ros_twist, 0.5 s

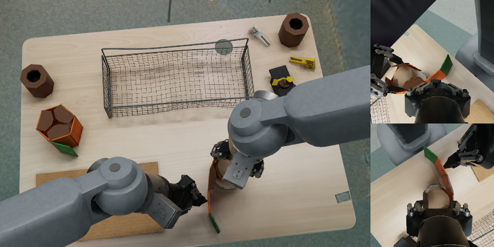R 327 -87 91, 3 5 -100, 53 85 6, 70. L 261 -17 74, 1 -56 -83, -71 58 -40, 0. Camera 100 46 1077, 33 -4 -94, -11 -99 0

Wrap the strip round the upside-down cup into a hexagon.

right_twist: {linear: {x: 0.001, y: 0.016, z: -0.001}, angular: {x: 0.00, y: 0.00, z: 0.00}}
right_gripper: {position: 0.055}
left_twist: {linear: {x: 0.018, y: -0.065, z: -0.001}, angular: {x: -0.15, y: -0.01, z: 0.26}}
left_gripper: {position: 0.000}
